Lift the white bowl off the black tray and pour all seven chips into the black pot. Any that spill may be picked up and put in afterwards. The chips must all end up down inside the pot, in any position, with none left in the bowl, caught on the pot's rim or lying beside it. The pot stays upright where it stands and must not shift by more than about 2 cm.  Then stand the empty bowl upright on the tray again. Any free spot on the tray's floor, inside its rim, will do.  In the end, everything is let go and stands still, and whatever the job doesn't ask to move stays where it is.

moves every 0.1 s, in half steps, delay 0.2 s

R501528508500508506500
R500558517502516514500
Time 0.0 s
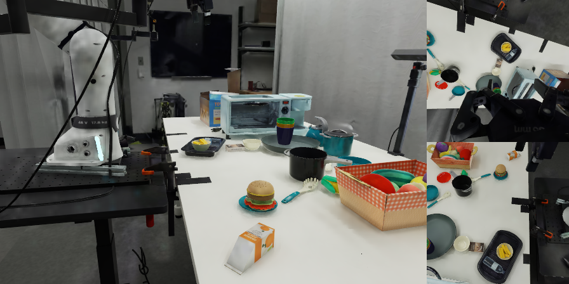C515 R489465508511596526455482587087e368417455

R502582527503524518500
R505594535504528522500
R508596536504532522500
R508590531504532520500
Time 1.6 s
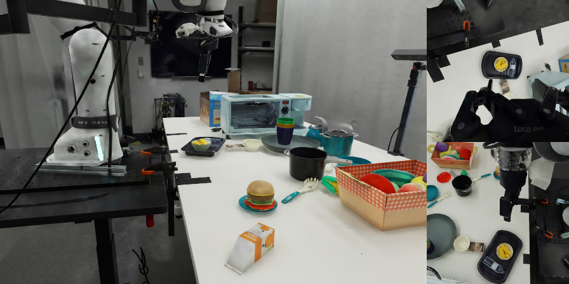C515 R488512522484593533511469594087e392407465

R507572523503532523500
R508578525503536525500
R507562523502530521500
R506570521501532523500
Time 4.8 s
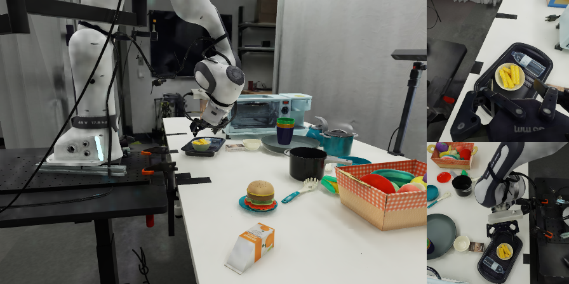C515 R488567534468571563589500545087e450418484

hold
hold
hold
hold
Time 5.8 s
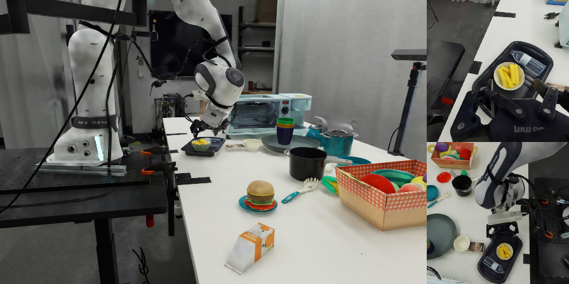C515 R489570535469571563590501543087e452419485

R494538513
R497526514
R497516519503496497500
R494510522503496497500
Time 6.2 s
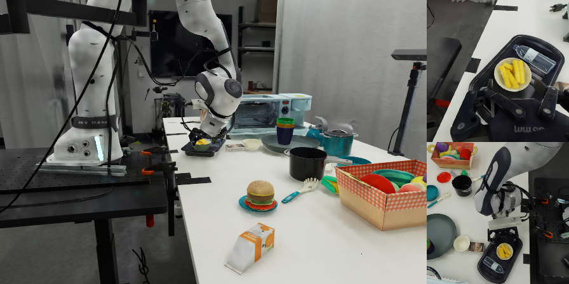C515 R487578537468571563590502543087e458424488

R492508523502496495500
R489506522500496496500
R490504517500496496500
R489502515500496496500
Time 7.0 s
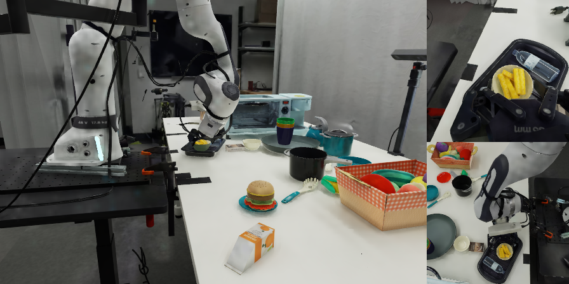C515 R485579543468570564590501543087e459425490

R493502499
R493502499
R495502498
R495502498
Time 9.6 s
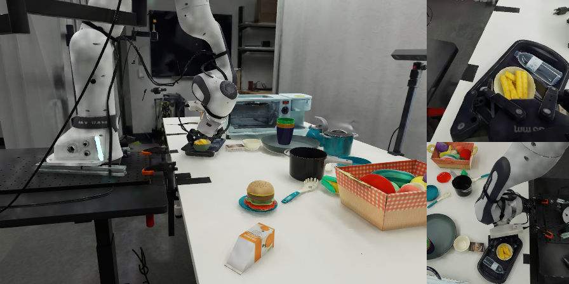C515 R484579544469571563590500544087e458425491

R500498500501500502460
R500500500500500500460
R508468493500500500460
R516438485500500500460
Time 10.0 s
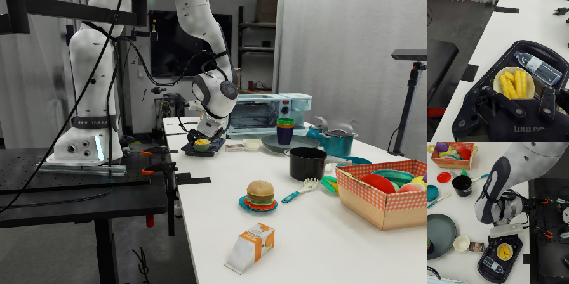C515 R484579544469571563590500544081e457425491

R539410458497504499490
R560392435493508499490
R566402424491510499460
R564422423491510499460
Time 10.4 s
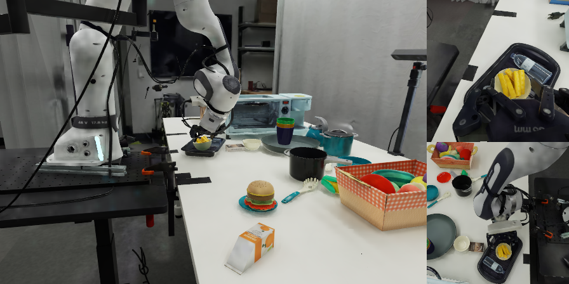C515 R488573541470571564590499544073e454422488

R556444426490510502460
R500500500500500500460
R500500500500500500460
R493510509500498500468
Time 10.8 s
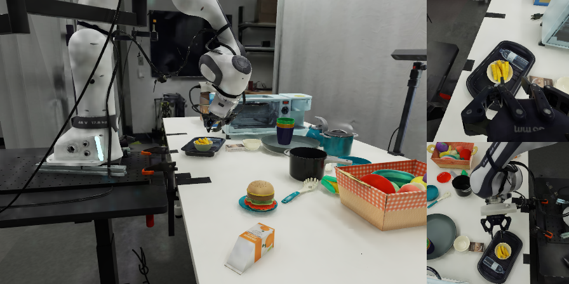C515 R499560531475573564592498539037e446415482

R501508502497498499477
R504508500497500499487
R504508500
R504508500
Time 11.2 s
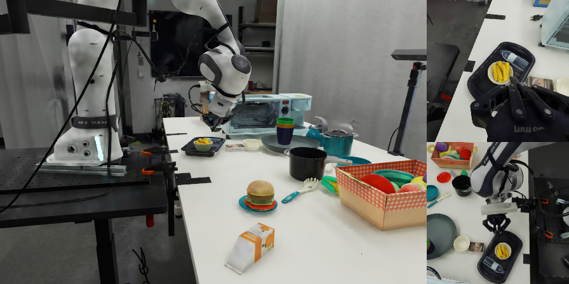C515 R498560531474572564592498539002e446415482

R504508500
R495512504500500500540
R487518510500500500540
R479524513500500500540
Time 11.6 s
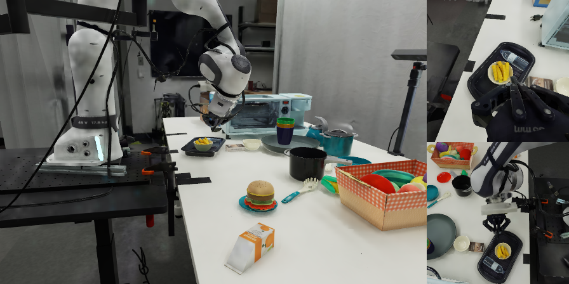C515 R497560531474572564592498539001e446415482

R475528512500500500540
R475532512500500500540
R477536512500500500540
R480538510500498500540
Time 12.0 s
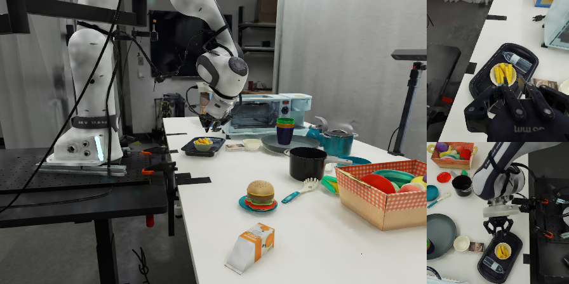C515 R494562533474572564592499538034e446415482

R485542510500498500540
R492554507500500500531
R498566505502500499522
R500576511499500498513
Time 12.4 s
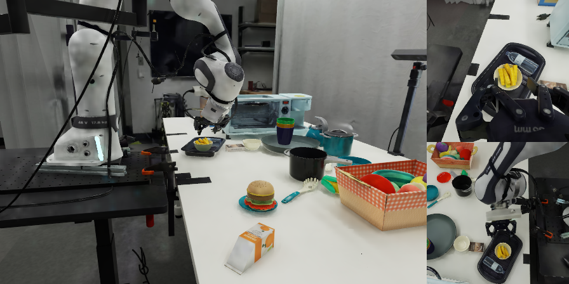C515 R491565534473571565592500538070e448417484

R504580516
R507564517
R508552520
R509542522
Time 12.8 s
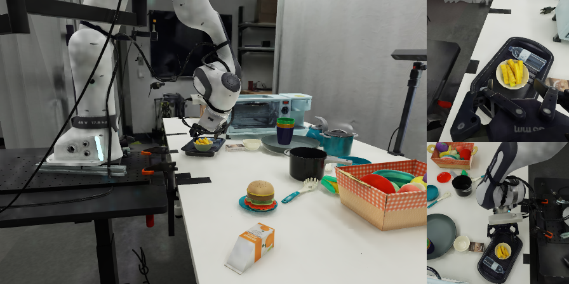C515 R489574534473571565593501538087e454421486

R507532527
R503528529
R501522530
R500518528
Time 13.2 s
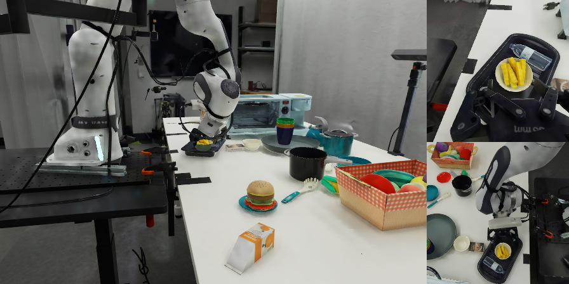C515 R488578537473571565593501538087e457424488

R503516525
R503514523
R503514523
R503514523
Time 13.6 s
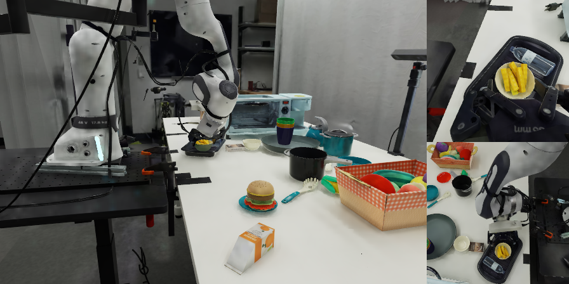C515 R487579540473571565592501538087e458424489

R503514518
R505514513
R508514510
R509514507
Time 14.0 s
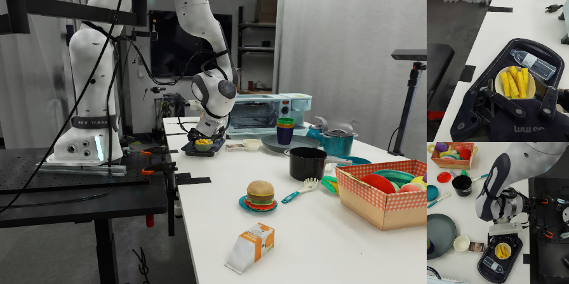C515 R486579543473571565592501538087e457424490

R509514505
R507512506
R504510505
R503506503
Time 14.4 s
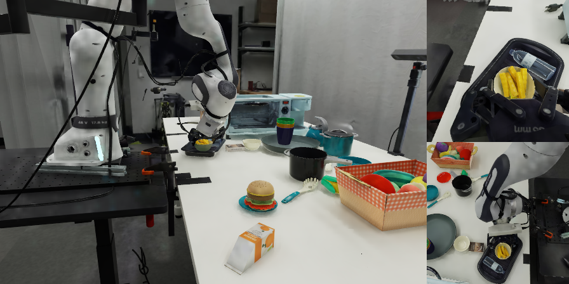C515 R487579543473571565593500538087e458425490

hold
hold
hold
hold
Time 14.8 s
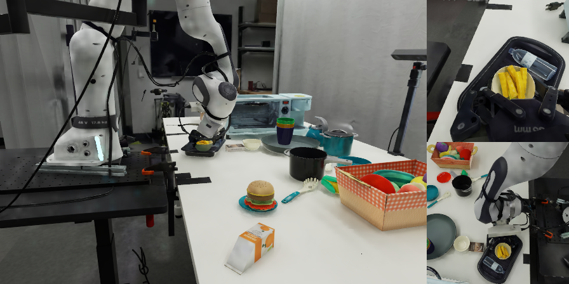C515 R487581544473571565592500538087e459426491

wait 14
R499496498503500501460
R497498499501500502460
R497498499501500502460
R495498498501500502460
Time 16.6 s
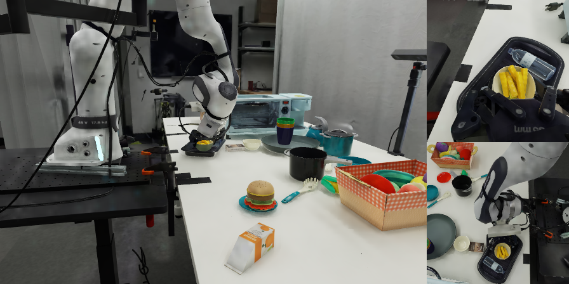C515 R488581544473571565592500538083e459426491

R495498498501498502460
R496498500501498502460
R499480498
R502462495
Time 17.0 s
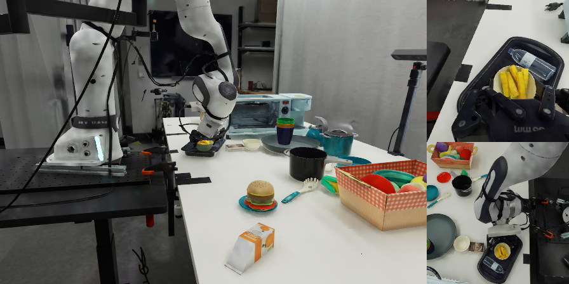C515 R487581544473571565592500538081e458425491

R515432479
R527406465498502501490
R550396441496506500490
R564392424492510501490
R565410420492510501490
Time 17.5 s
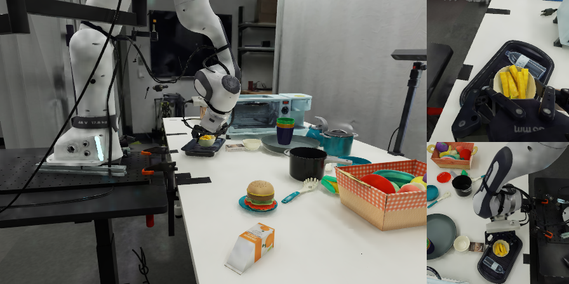C515 R491573541474572565592499539081e454422488

R560432424493510503490
R554450431493508503490
R533472454493506505490
R541478458493504505490
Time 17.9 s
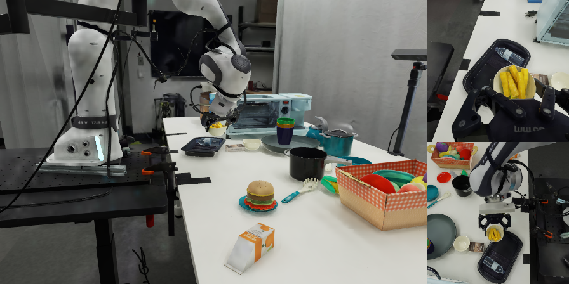C515 R502560529479574564594498534081e446415481

R550480454493504505490
R564478444493504503490
R554482457495504504490
R557484453495504504490
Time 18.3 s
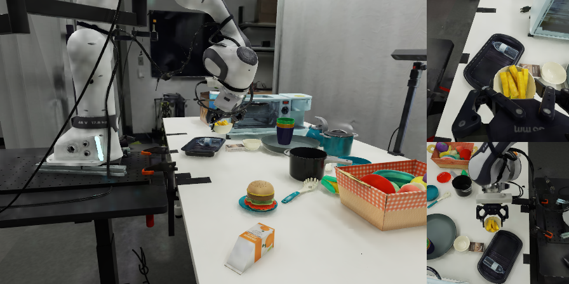C515 R507557521481576562595498532081e445414479

R559488448493504505490
R567488441493504505490
R555494454493504505490
R560500450493504505490
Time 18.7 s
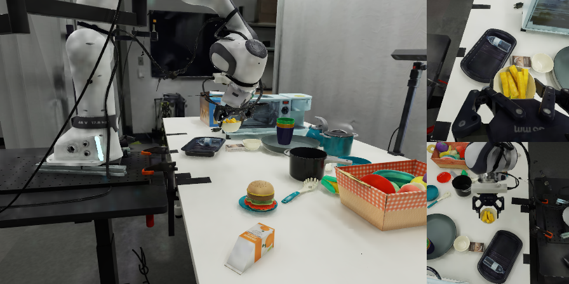C515 R515553513483577561596498529081e445414477

R563506447493502505490
R572506439491502506490
R559510453494502507490
R563510449494502507490
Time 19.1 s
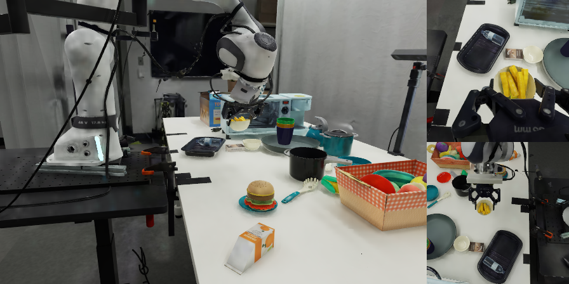C515 R522550505486578560596497527081e447415475

R566512443494502507490
R573512436492502507490
R560512450494502507490
R563514447494502507490
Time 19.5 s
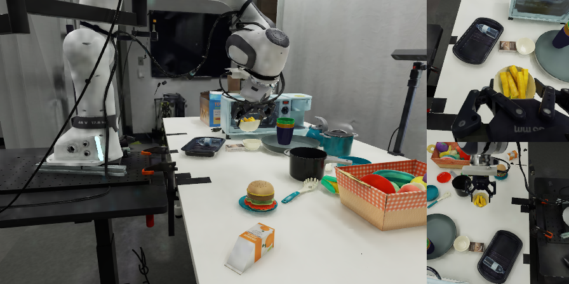C515 R530549497487579559597497525081e450417473

R566518443494502507490
R573518436491502506490
R562518449492502507490
R563520447492502507490
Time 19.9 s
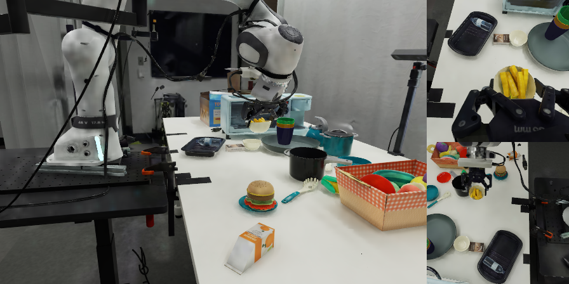C515 R538549489489580559597497523081e455420472

R566520443492502507490
R575522435491502506490
R561522448494502507490
R562524445494502507490
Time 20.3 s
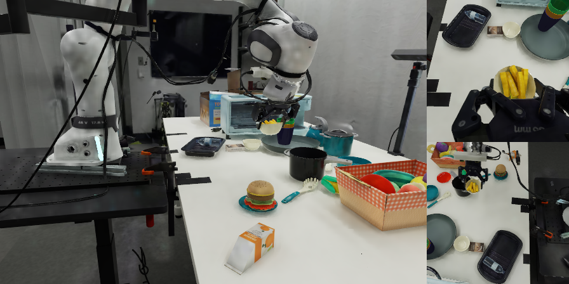C515 R546549481490582557598497521081e459423470

R565526442494502507490
R573528434492502507490
R559526448492500507490
R563528447492500507490
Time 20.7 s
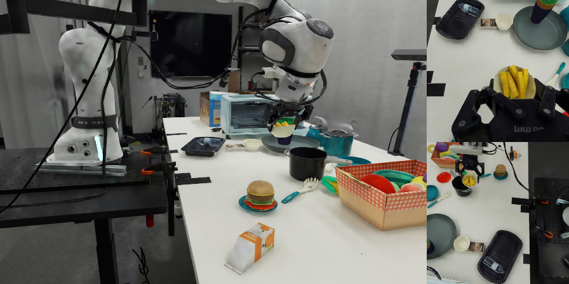C515 R554549472492582556598497519081e464428468

R566532445492500507490
R570532439492502507490
R559532448494502507490
R554532452494500507490
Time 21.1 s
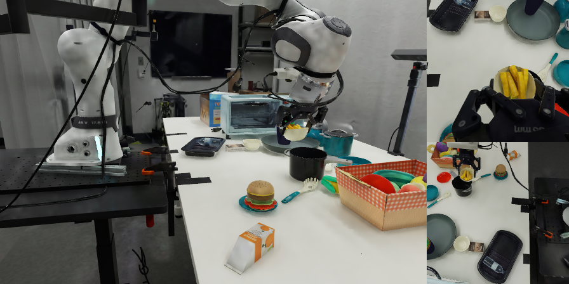C515 R562550464493583555598497517081e469434465

R549532461494500507490
R545530467494500507490
R540530471494500507490
R533528476494500507490
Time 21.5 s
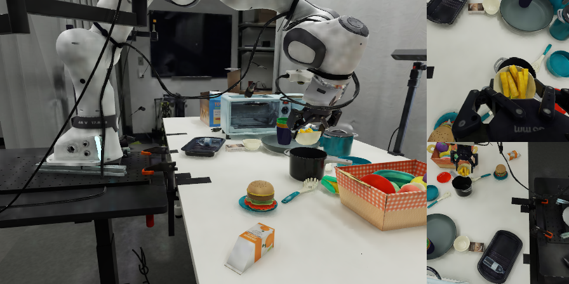C515 R569551457494584554599497516081e474440462

R528528478495500509490
R525526481495498509490
R523526482495498509490
R521526483494500507490
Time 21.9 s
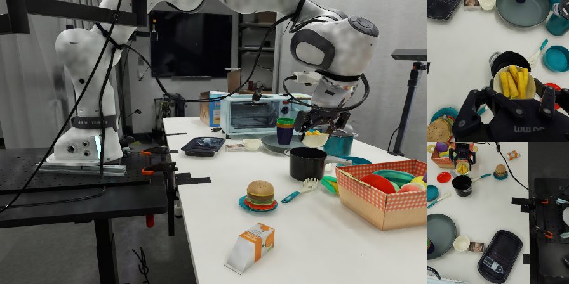C515 R573552453495584554599497515081e476444460

R521526483494500507490
R515526490494500507490
R510524494496498506490
R507524497497498508490
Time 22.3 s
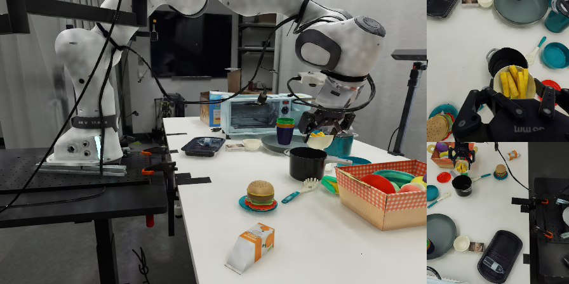C515 R575552451495585553599497514081e478446459

R506522498497498508490
R506522498497498508490
R506522498496498506490
R506520498496500506490
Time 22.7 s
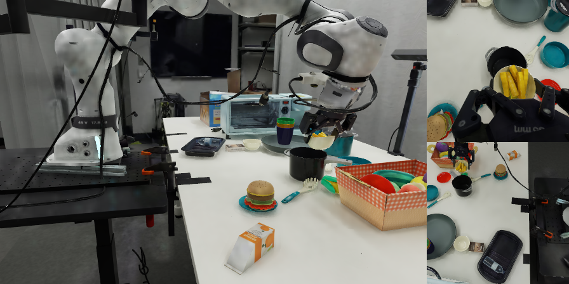C515 R576553451494585553599497515081e478447459

R504514500
R504506500
hold
R501496502
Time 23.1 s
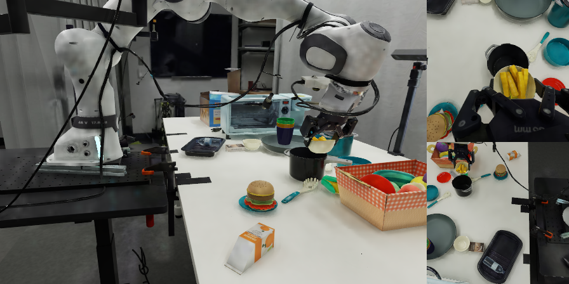C515 R576556450492585551599500515081e480450459

R498494501
R496496501
R496498501
R496498501
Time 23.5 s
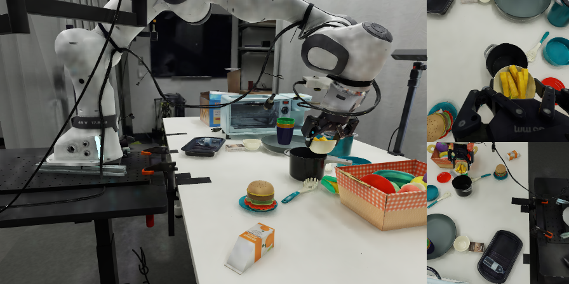C515 R577556450492586551599501515081e480451459

R496498501
R496498501
R496498501
R496498501
R496498501
R496498501
R496498501
R496498501
R496498501
R496496501
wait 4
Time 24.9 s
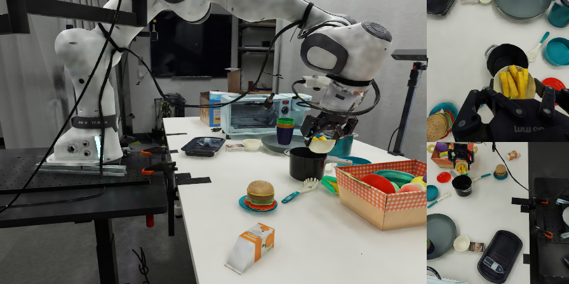C515 R576555450492585551599501515081e480450459

hold
R502504499
R504502499
R501504497483498496490
R501504497467498494490
R497502503454500493490
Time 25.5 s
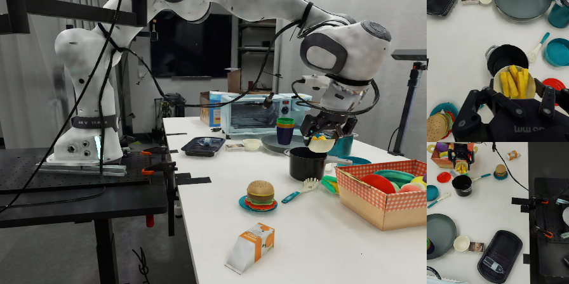C515 R576555450492586551599501515081e479449460

R494498511449500492490
R490496513447502491490
R489496509447502491490
R487498505449502490490
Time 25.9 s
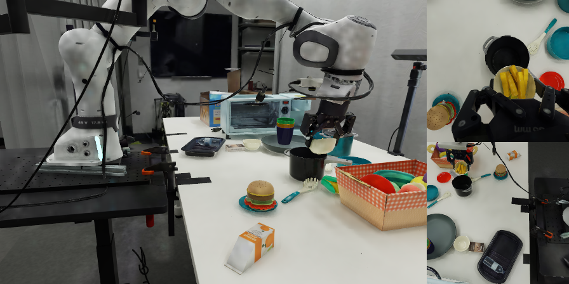C515 R577556450494595530599501516081e477444468

R488502503449502490490
R490502502449502490490
R492502501449502490490
R494500502447502491490
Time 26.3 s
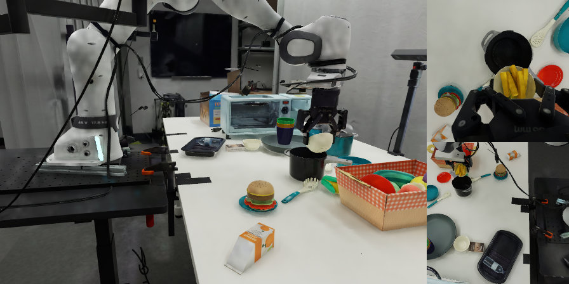C515 R576556452499600503599501516081e473439480

R497498503447502491490
R501498504446500489490
R508500503446500489490
R512504502445500487490
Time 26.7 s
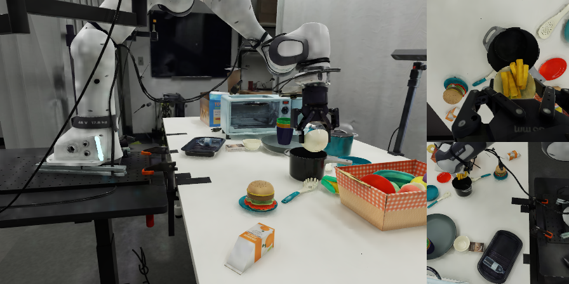C515 R574556453502597476599502515081e469438492

R515506500444500488490
R520504501442498489490
R522502502441496487490
R523500504441496487490
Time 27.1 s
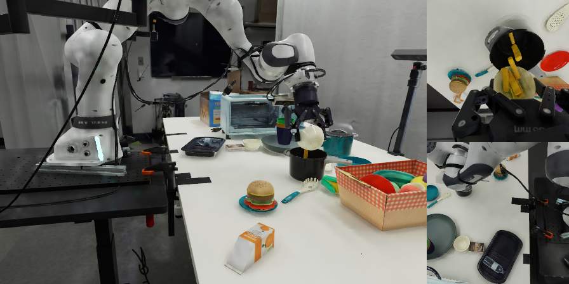C515 R572555454505587452599502514081e466441506

R521498504439496488490
R520496507440498490490
R523494508438498490490
R526492511438498490490
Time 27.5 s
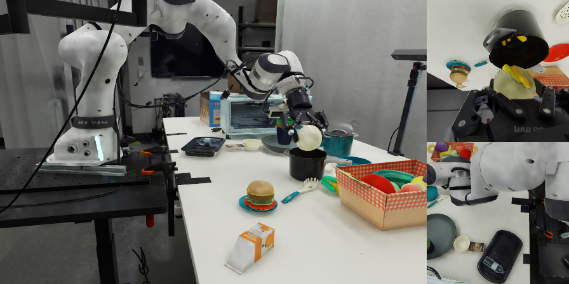C515 R572555455509571430599501514081e463451519

R529492514437496489490
R531496513451496492490
R532500511468496496490
R531500507481496497490
